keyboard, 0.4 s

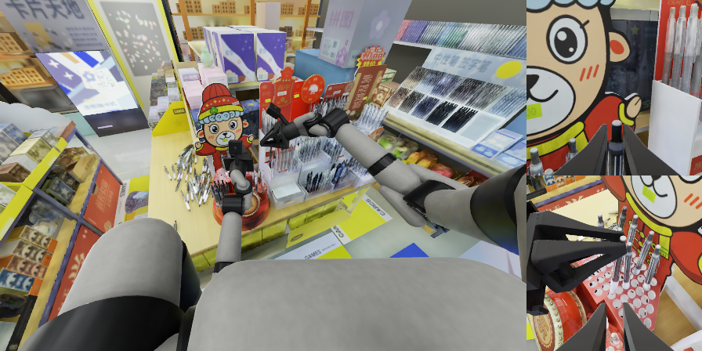R 6 345 515, -84 53 10, 13 1 99, 11. L -74 373 524, 5 -15 99, 100 0 -5, 10. Base. Camera 676, 1 71 71, 100 -2 0

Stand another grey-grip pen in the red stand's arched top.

L> f11 s1 x10
